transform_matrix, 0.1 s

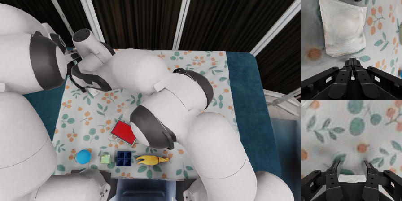R 522 262 18, 1 -6 -100, -80 -60 3, 45. L 445 368 27, -45 -37 -81, -66 -48 58, 1. Camera 88 7 851, 36 1 -93, 7 -100 2
right matrix: 0.604 -0.797 0.007 0.522 -0.795 -0.604 -0.059 0.262 0.051 0.030 -0.998 0.018; gripper: 0.045
left matrix: 0.604 -0.661 -0.446 0.445 -0.797 -0.477 -0.371 0.368 0.032 0.580 -0.814 0.027; gripper: 0.001

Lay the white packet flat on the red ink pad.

right matrix: 0.605 -0.796 0.023 0.525 -0.795 -0.606 -0.040 0.266 0.046 0.006 -0.999 0.014
left matrix: 0.605 -0.663 -0.442 0.450 -0.796 -0.480 -0.368 0.372 0.032 0.574 -0.818 0.017; gripper: 0.000
